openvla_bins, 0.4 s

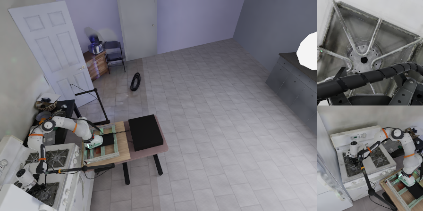R -1128 840 1585, 6 82 58, -87 32 -37, 89. Camera 1767, 0 -71 -70

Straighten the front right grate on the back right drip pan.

128 128 128 127 128 129 255
